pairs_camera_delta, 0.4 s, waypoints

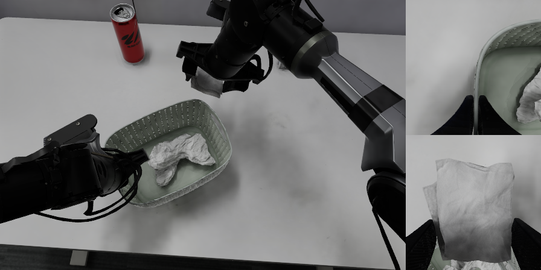R 10 -102 601, -29 21 93, 94 27 22, 63. L -155 70 586, -3 11 99, 89 -46 8, 3. Camera 678, 0 -45 -89

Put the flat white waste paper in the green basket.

R: position x=-50 y=+92 z=-43 rotation rx=-11.6 ry=+4.6 rz=+15.6 grip=-40 | L: position x=+0 y=+0 z=+0 grip=-3
